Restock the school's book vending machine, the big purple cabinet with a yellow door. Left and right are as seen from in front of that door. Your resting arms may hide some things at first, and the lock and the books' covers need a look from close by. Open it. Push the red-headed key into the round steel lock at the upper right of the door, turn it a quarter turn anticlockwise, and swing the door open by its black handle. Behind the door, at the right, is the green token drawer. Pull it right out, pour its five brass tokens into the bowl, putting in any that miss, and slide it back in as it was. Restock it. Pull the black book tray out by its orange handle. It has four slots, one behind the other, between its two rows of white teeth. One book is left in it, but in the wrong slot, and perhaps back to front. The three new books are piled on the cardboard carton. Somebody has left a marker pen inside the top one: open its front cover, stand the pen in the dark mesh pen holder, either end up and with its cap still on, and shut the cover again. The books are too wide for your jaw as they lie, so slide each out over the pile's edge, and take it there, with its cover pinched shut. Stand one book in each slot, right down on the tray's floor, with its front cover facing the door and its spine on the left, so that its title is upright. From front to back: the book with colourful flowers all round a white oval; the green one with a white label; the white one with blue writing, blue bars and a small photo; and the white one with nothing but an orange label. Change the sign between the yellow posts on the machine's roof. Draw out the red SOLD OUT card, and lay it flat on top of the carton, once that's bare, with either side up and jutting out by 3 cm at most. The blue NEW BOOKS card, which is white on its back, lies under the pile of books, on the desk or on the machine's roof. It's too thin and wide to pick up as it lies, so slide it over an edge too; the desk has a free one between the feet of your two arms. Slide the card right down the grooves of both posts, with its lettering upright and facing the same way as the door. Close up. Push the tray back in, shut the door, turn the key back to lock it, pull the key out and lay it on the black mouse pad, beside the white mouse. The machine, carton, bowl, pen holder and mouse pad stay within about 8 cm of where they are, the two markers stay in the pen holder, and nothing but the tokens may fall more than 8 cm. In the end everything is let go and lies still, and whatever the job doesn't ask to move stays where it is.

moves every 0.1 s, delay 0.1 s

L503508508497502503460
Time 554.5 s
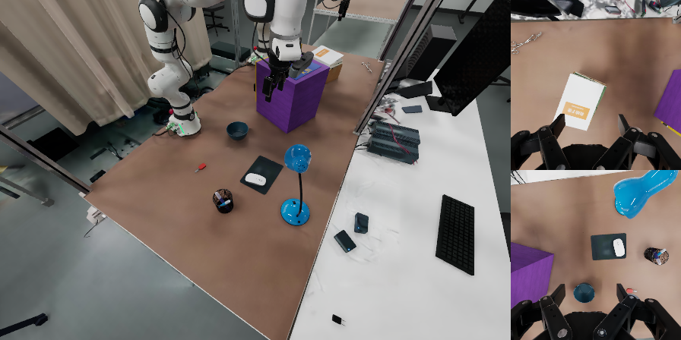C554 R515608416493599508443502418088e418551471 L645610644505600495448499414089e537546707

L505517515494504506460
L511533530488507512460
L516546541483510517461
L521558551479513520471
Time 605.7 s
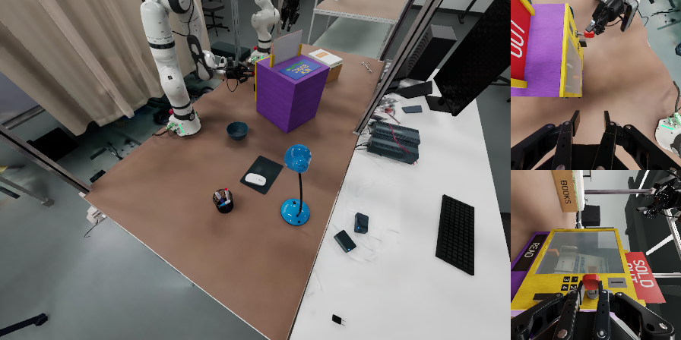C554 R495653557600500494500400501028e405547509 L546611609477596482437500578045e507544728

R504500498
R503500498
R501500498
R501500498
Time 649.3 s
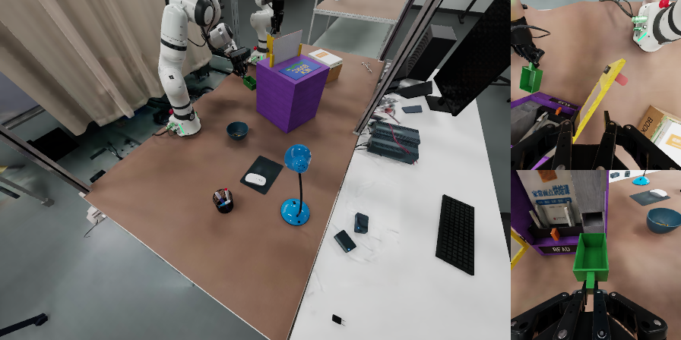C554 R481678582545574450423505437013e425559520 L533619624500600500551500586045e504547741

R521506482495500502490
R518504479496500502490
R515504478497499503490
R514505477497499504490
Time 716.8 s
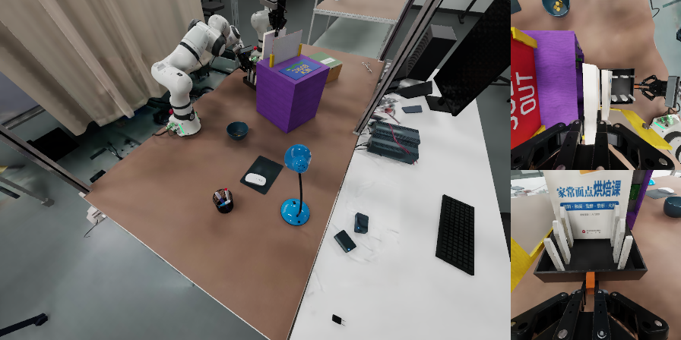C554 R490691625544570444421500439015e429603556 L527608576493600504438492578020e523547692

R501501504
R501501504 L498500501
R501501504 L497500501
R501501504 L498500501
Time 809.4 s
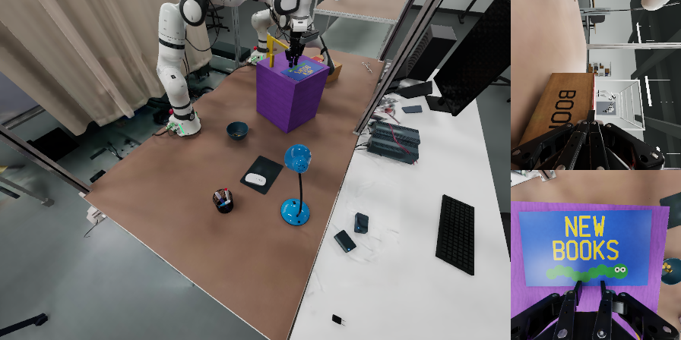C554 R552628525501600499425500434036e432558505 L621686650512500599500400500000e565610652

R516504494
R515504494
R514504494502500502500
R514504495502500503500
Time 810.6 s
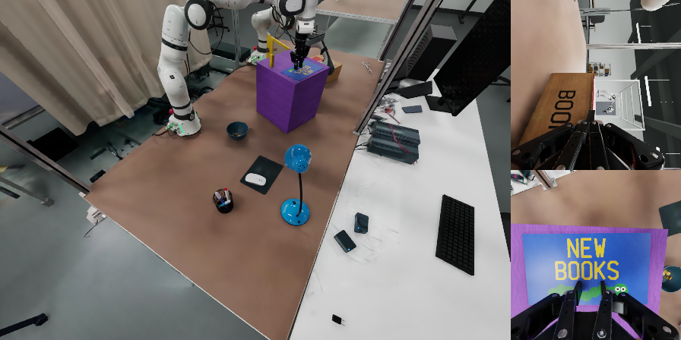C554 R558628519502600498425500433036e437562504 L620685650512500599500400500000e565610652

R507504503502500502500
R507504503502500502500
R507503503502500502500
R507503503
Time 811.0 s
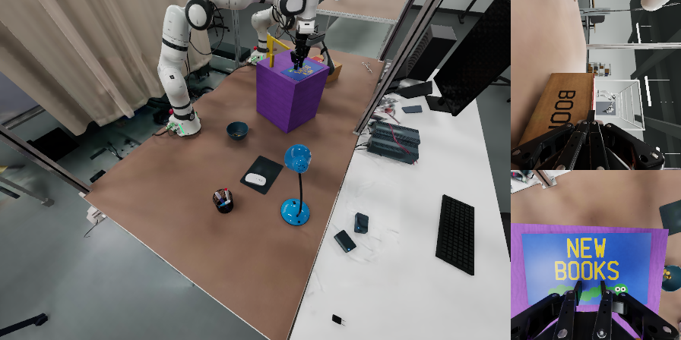C554 R558628519501600499425500433036e438562505 L620685650512500599500400500000e565610652

R507503503
R506503503
R504503502
R503503502
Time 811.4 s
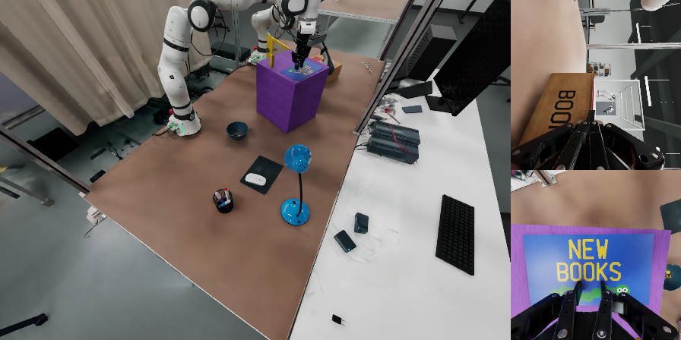C554 R559628519500600500425500433036e440564505 L620685650512500599500400500000e565610652

R502503502
R502503502
R502503502
R501503502
R501503501
R501503501
R501503501
R501503501
R501503501
R501497502
R500490502500501500500
R495489508
R490488513
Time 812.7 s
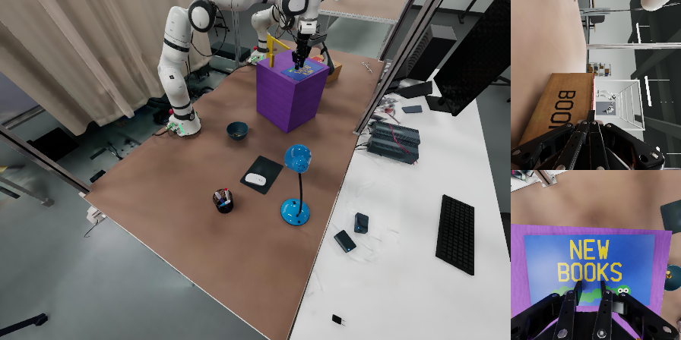C554 R559628519500600500426499433036e440564505 L620685650512500599500400500000e565610652

R482489521
R475489527
R471490528
R468491525
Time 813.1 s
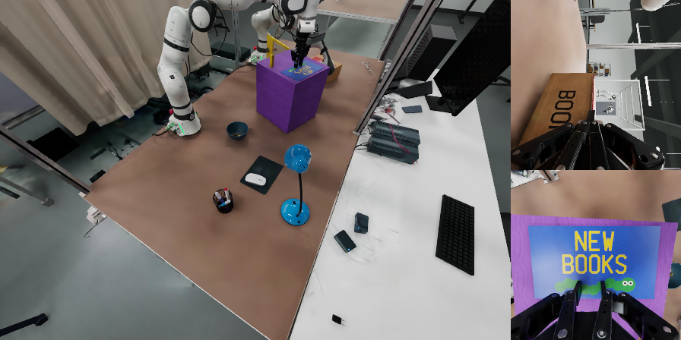C554 R558628525499600500426499433036e440564506 L620685650512500599500400500000e565610652

R472495516
R477498508
R483498502500502498500
R486497499499502498500
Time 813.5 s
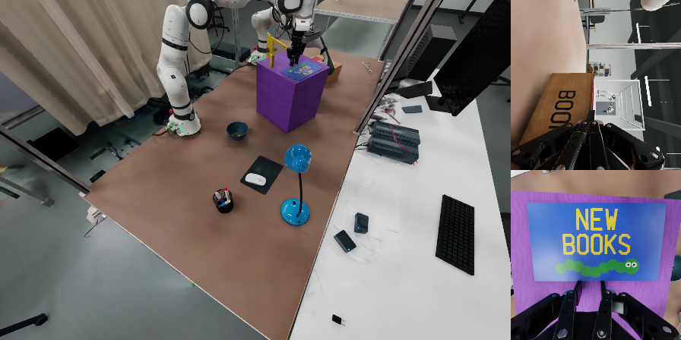C554 R553629530498600501426499433036e437562507 L620685650512500599500400500000e565610652

R488495498499502498500
R488495498499502498500
R488496498499502498500
R488498498
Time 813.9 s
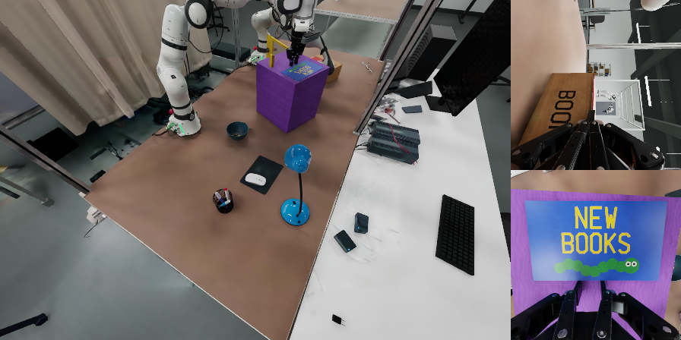C554 R553629530498600501426500433036e436561507 L620685650512500599500400500000e565610652

R488499498
R489501499
R492502498
R493503498
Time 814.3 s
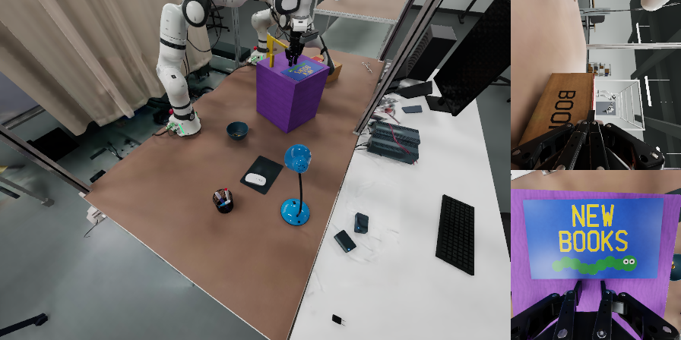C554 R552629531500600501425500434036e434560507 L620685650512500599500400500000e565610652

R493503498
R493503498
R493503498
R493503498
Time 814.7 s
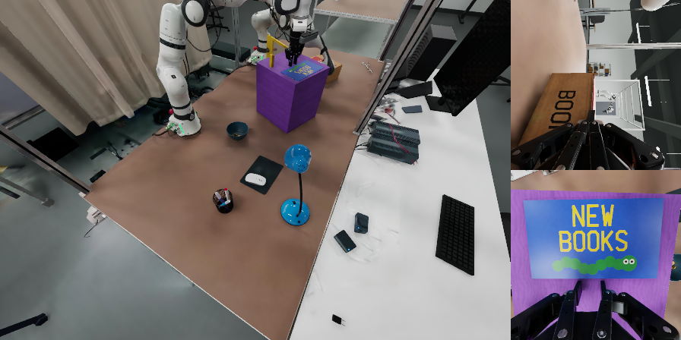C554 R552629531501600501425501434036e433559506 L620685650512500599500400500000e565610652

R493503498
R494503498
R496503499
R497503499
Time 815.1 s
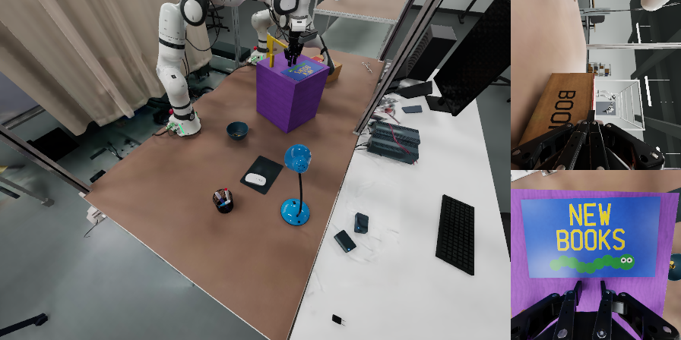C554 R550629530501600500425501434036e432558506 L620685650512500599500400500000e565610652

R499503499
R499503500
R500503500
R500503500
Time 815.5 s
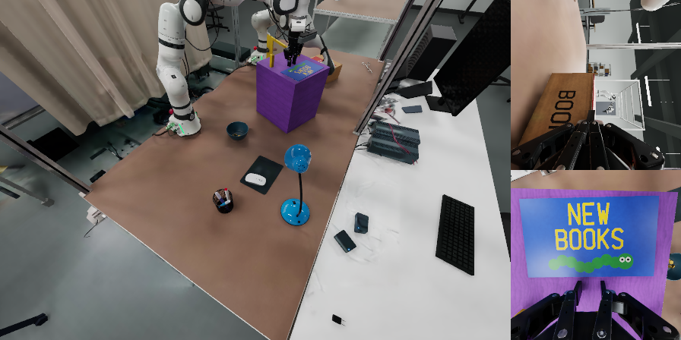C554 R550629530501600501425501434036e432558506 L620685650512500599500400500000e565610652

R500503500
R500503500
R500503500
R500503500
R500503500
R500503500
R501503499
R501503498
R502503497
R503503496
R504503495
R505503494
R506503492
R508503491
R509503489
R511503488
R512503486
R513502486
R514502486
R515502487
R515502487
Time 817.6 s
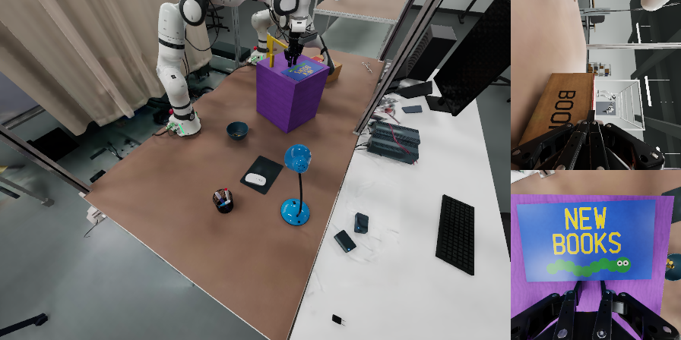C554 R551629528501600501424501435036e432558505 L620685650512500599500400500000e565610652

R516502488
R500500500500500500500
hold
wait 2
R501500499
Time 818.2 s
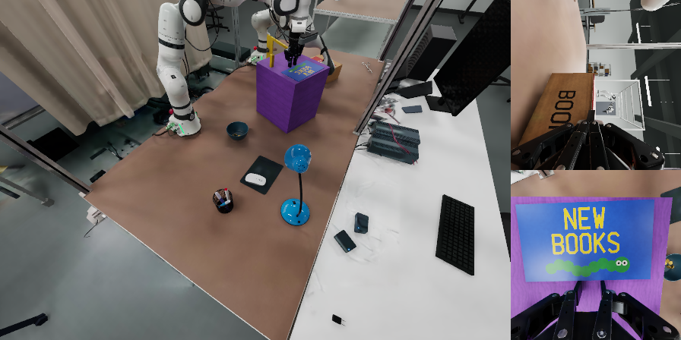C554 R551629527501600501424501435036e432558505 L620685650512500599500400500000e565610652

R502500498
R503500497500499501500
R504500496
R505500495
R506500494500498501500
R507500493
R508500491
R509501490
R510501489
R511501488
R513501487
R513501487
R514501488
R515501488
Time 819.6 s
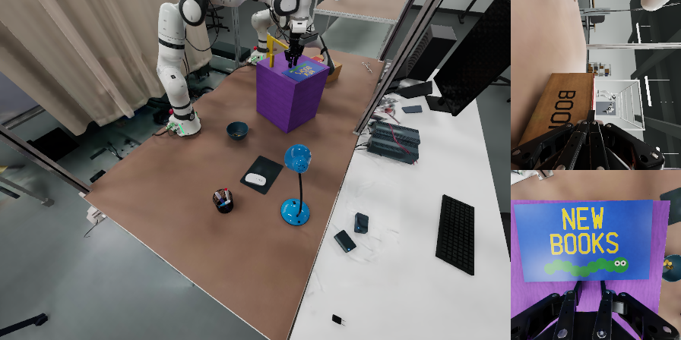C554 R551629526501600501424501435036e432558505 L620685650512500599500400500000e565610652

R516501489
R517501489
R517501489
R518501489
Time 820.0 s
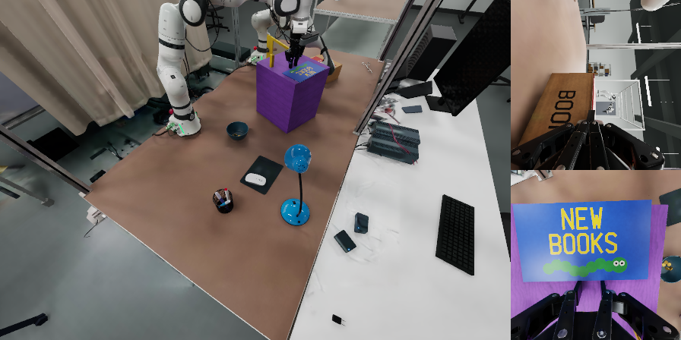C554 R551629524500600501424501435036e432558504 L620685650512500599500400500000e565610652

R518501489
R519501489
R500500500500500500500
hold
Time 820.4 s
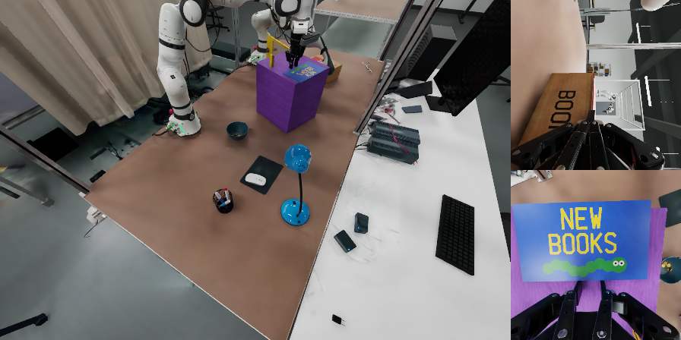C554 R552629523500600501424501435036e433558504 L620685650512500599500400500000e565610652

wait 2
R501500500
R502500499
R504500498500499500500
R505500497500498501500
R506500496
R507500495
R509500494
R510500493
R511500492
R513500491
R514500490
R516500490
R517500490
R518500490
R519500490
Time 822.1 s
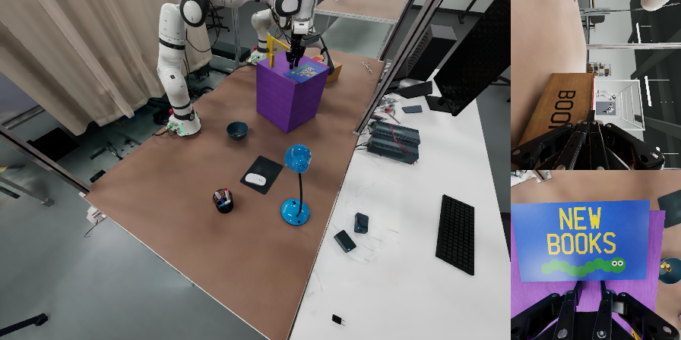C554 R552629522500600500424500435036e433559504 L620685650512500599500400500000e565610652

R519500490
R519500491
R519500492
R519500492
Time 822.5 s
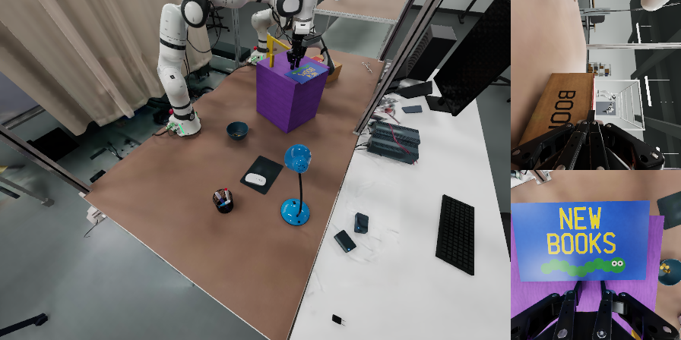C554 R553629521500600500424500435036e435559504 L620685650512500599500400500000e565610652

R519500493
R518500494
R516500495
R515500496
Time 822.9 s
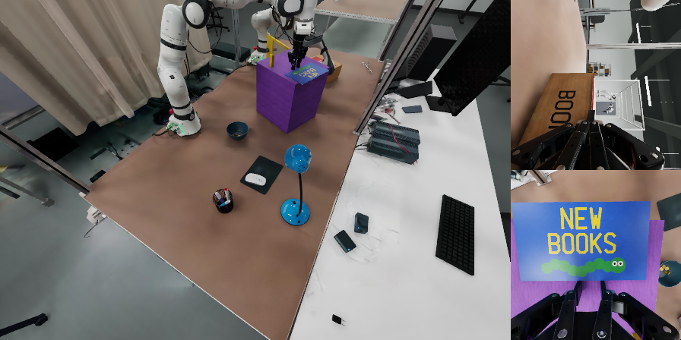C554 R555629519500600500424500435036e436560504 L620685650512500599500400500000e565610652

R514500497
R514500497
R514500497
R514500497
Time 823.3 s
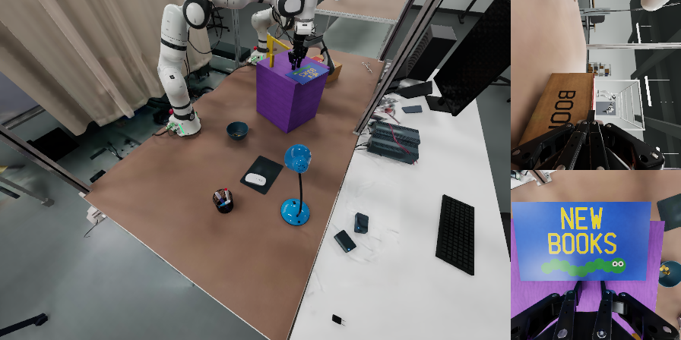C554 R555629519499600500424499435036e436561504 L620685650512500599500400500000e565610652

R513500497
R512500499
R500500500500500500500
hold
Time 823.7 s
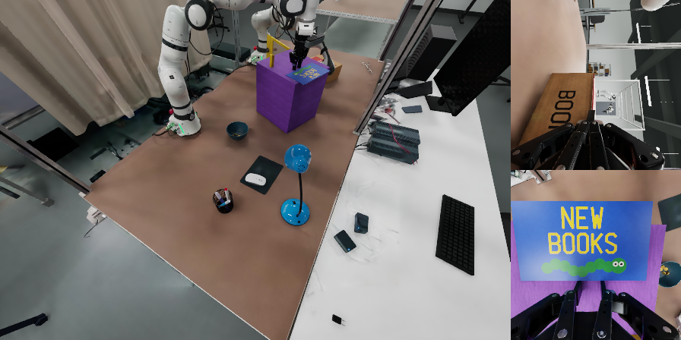C554 R556629518498600501425499434036e438562504 L620685650512500599500400500000e565610652

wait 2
R499492501 L496488497
R498484502 L491477493
R496467503501503501500 L485463489
R495451505503507501500 L481453487498499500500
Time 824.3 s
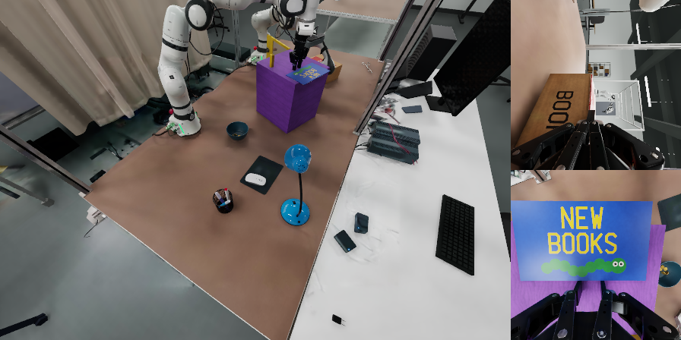C554 R555629518497600501425498434036e438562504 L620683649511500599500400500000e564608652

R494440508508517503500 L477451489493498500500
R493435511512527504500 L475453491487496501500
R493445507515534506500 L466449495477494500500
R493457503516537507500 L459446497469492499500
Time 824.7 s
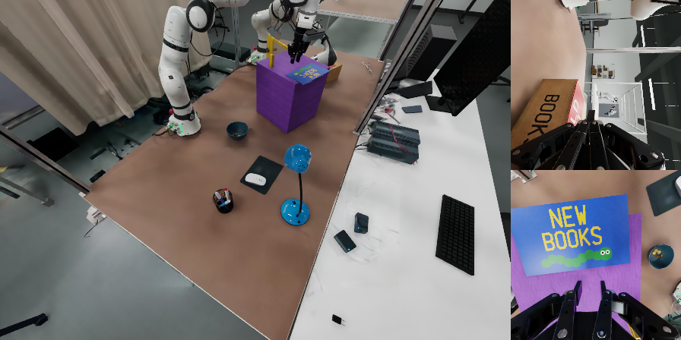C554 R551618518491599509415497448036e440563501 L614669644509507599500400507000e562597655

R496470497518539509500 L452445499461492498500
R497477493518539510500 L447444500457493496500
R499482488520539511500 L441446500455494495500
R500485484520539512500 L436449500456495493500
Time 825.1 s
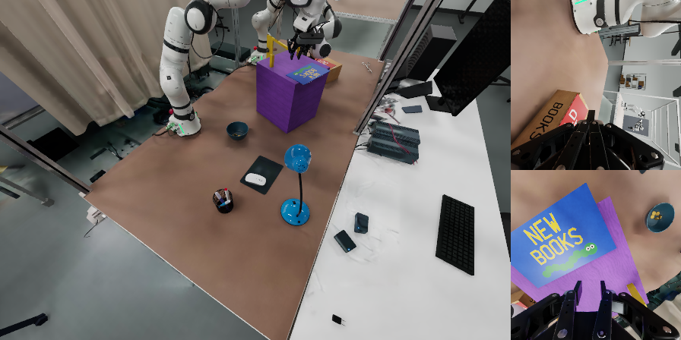C554 R551614515488595530402493483036e442564496 L601652640500543590497410543000e555572669

R503486480522539513500 L431454499456496492500
R506486476522539513500 L429457498457496492500
R512486473523538514500 L426460497457497492500
R517486470524537515500 L425460496457497492500
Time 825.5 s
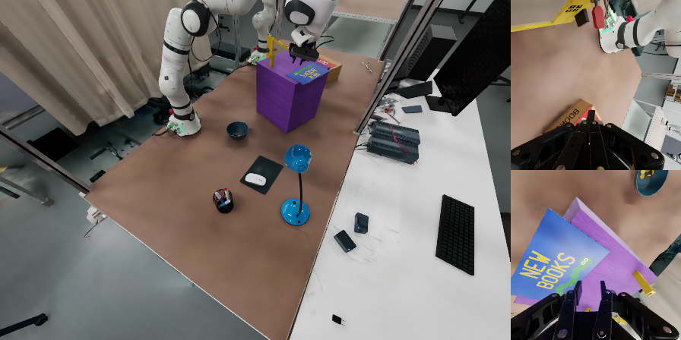C554 R553616506491584553404479518036e442564489 L581636635499577564490436577000e534549693

R522486469525535516500 L427465496458497494500
R525486467525533518500 L430469496459498496500
R528486467526531520500 L441481497463500498500
R532485468526529521500 L451491497466501500500
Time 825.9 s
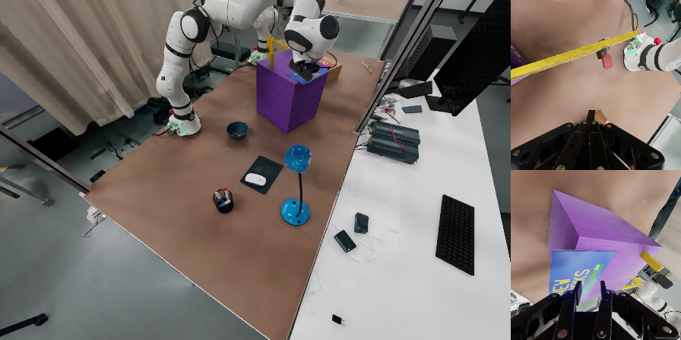C554 R559617493502567574421455542036e446568480 L558624632502595530485471594000e507544718

R535485471527525523500 L467507497473501502500
R536486475528522524500 L478518496479501503500
R534490482529518526500 L486529493486501503500
R532493487529515527500 L489535490490502503500
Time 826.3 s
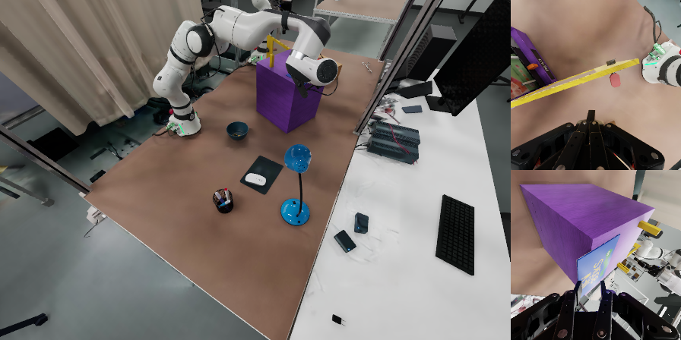C554 R568620481512544589447427543036e452578469 L547624632503600507484493598000e492549735

R527497497530511528500 L491532488493502503500
R523501504530509529500 L492527488494502503500
R517504514528506528500 L494515488495502502500
R512506521525503526500 L495507488496502502500
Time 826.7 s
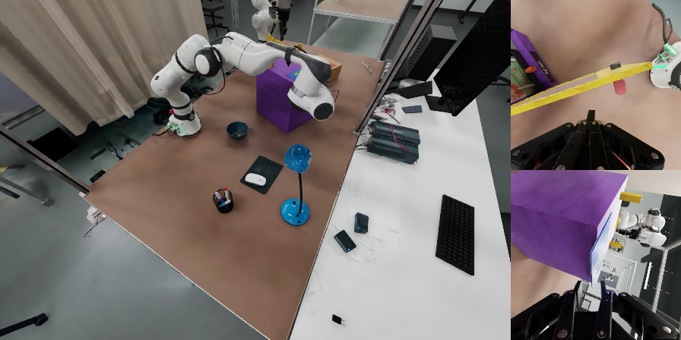C554 R575626476517518597477405522036e457593460 L545634632502600504484497599000e491550737

R507499523519501520500 L496501488496502502500
R504493521514500514500 L496499487496501502500
R502484516508499508500 L496499487496501502500
R500477511504499505500 L496498487496501502500
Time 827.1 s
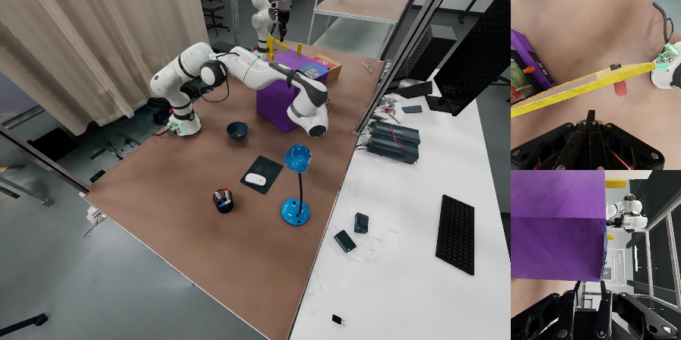C554 R577635480518502598497400503036e460601458 L544635632502600503484497599000e491550737

R500474508502499503500 L497499490497501502500
R500473507 L498500493
R500474508 L500500496
R500474508 L501500498
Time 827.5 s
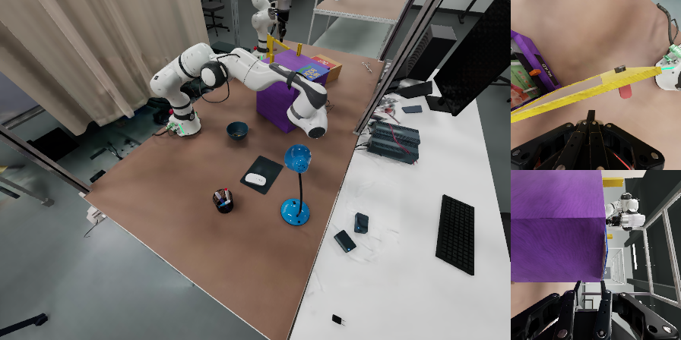C554 R577635481518501598500400501036e460601458 L543635630501600500485500599000e492550738

R500477508
R500484506
R499492504 L500498499
R499501502 L500498499
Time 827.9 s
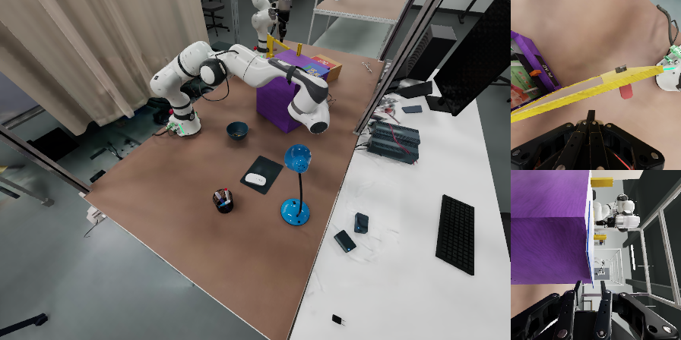C554 R577628482517500598500400500036e460599459 L544635630500600500485500599000e493549737

R499505502 L500498499
R499507501
R499505501
R500503500
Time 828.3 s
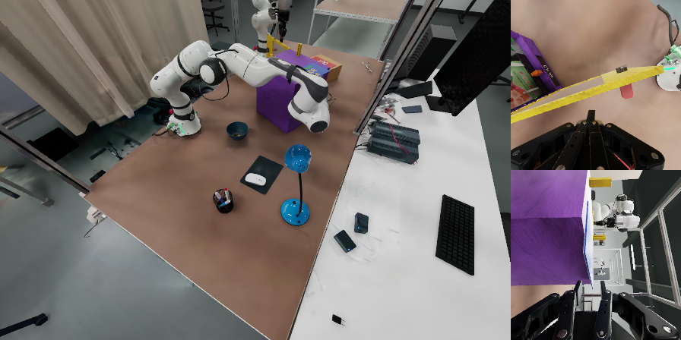C554 R577628483517500599501400499036e460598459 L544635629500600500485500599000e493549737

hold
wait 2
R501501504
R501502508
R503502515
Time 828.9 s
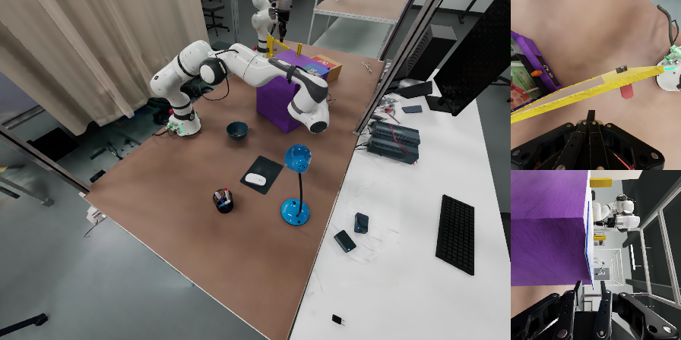C554 R577628483517499599501400499036e460598460 L544635629500600500485500599000e493549737

R504503520
R505502524
R506502525
R506501524
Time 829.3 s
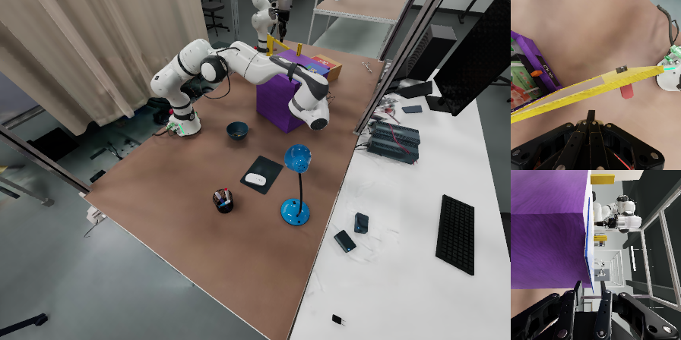C554 R578629489516500599500400500036e460597462 L544635629500600500485500599000e493549737

R506500523
R505500518
R504499514
R503499508
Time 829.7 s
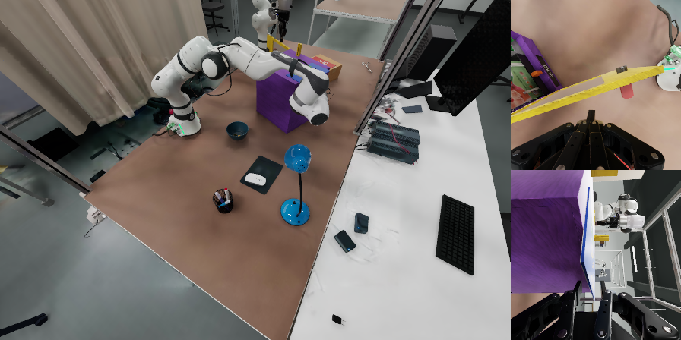C554 R579629495516501599500400501036e460595465 L544635629500600500485500599000e493549737

R503499504
R503499501
R503499500
R503499500501502499464
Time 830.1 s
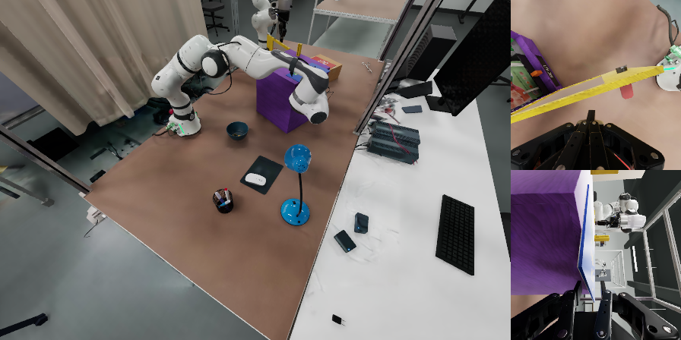C554 R579629497516501599501400501036e460594466 L544635629500600500485500599000e493549737

R503499501501502499464
R502498500501501499467
R501498499501501499476
R501498498501500500486
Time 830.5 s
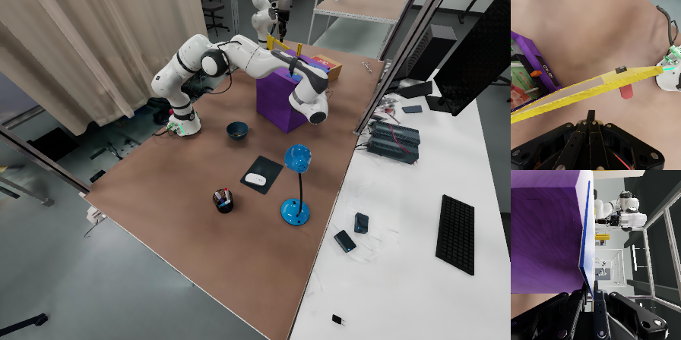C554 R580629498517501598500400501009e460593467 L544635629499600500485500599000e493549737

R501499498500500500495
hold
hold
hold
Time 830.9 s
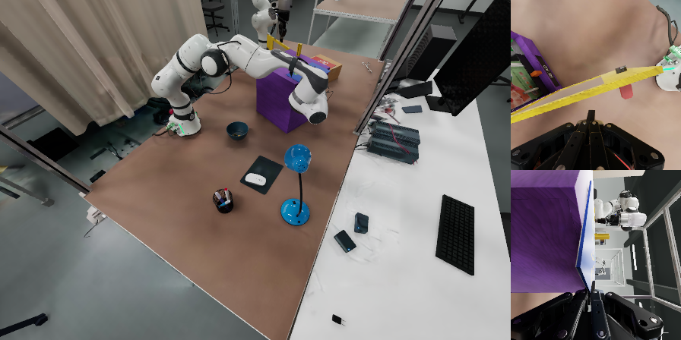C554 R580629498518500598500400500004e460592467 L544635629499600500485500599000e493549737

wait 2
R500488500
R500476500
R499467501497501498496
R498462502495501496496
R493461508488503491496
R488463514482504487496
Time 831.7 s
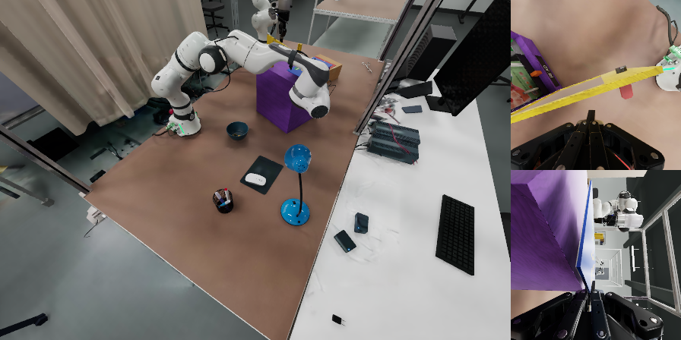C554 R580620497519501598495400502004e458588468 L544635629499600500485500599000e493549737

R479461527475505481496
R471455536470506477496
R464451543468506475496
R458449545467506473496
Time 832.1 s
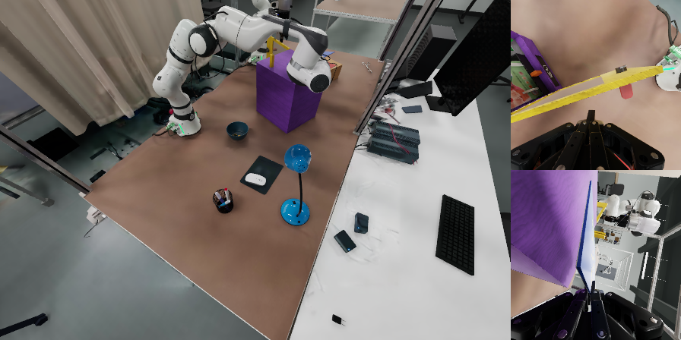C554 R579607505525519595476406525004e449573475 L544635629500600500485500599000e493549737

R454450547466504473496
R453453546466502474496
R451456547465500476496
R452457548464498477496
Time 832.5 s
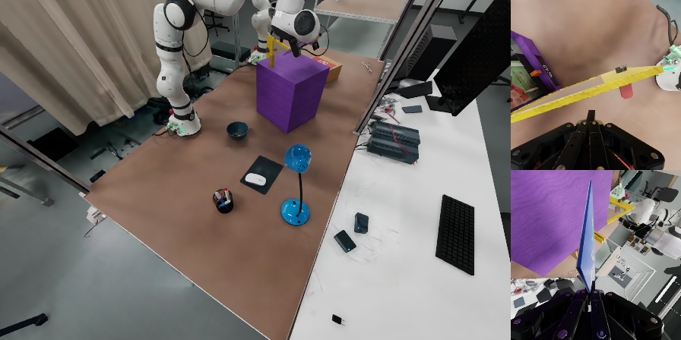C554 R571591519535540585457427552004e430555485 L544635629500600500485500599000e493549737

R450460547465497479496
R449461546465497480496
R452470538469499482496
R457477530472500484496
